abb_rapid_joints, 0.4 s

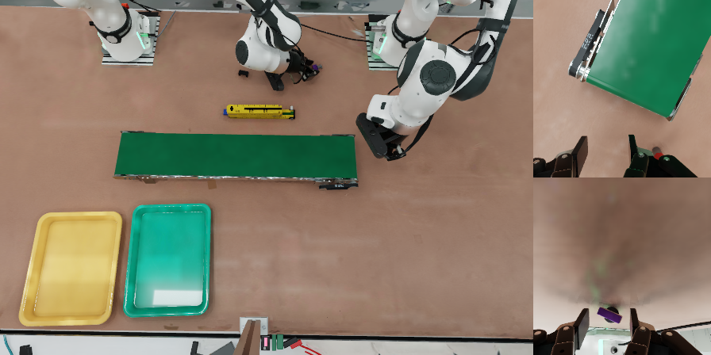R joints 73 43 7 -104 116 153 34, 82 200 20, -31 73 -61, -92 -40 0, 47. L joints -35 2 16 -134 -1 136 46, 478 357 164, 0 0 -100, -91 -42 0, 47. Camera 865 19 1036, -32 1 -95, -1 100 1
T_ROB_R: MoveAbsJ [72.9,43.4,6.5,-104.0,115.8,153.4,33.6], vmax, fine, tool0;
T_ROB_R: g_MoveTo 46.8;
T_ROB_L: MoveAbsJ [-35.2,1.6,16.3,-134.1,-0.8,136.0,46.5], vmax, fine, tool0;
T_ROB_L: g_MoveTo 46.9;

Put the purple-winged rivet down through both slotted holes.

T_ROB_R: MoveAbsJ [73.5,43.5,6.1,-103.7,115.7,153.8,34.1], vmax, fine, tool0;
T_ROB_L: g_MoveTo 47.0;
